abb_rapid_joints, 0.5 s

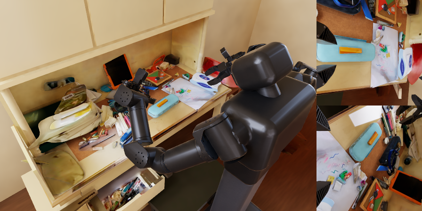R joints 7 -62 -16 -129 -49 51 35, 450 -259 153, 53 61 -59, 76 -65 1, 84. L joints -44 28 -25 -96 -8 44 -87, 530 94 141, 8 -74 -67, -99 -10 0, 37. Camera -212 686 930, 57 -49 -66, -65 -76 0
T_ROB_R: MoveAbsJ [6.6,-62.3,-15.8,-128.7,-49.1,51.1,34.8], vmax, fine, tool0;
T_ROB_R: g_MoveTo 84.2;
T_ROB_L: MoveAbsJ [-44.4,28.4,-25.4,-95.5,-7.8,43.8,-87.0], vmax, fine, tool0;
T_ROB_L: g_MoveTo 37.0;

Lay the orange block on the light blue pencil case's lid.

T_ROB_R: g_MoveTo 84.7;
T_ROB_L: MoveAbsJ [-44.6,30.4,-26.0,-96.2,-5.0,43.8,-86.2], vmax, fine, tool0;
T_ROB_L: g_MoveTo 36.9;
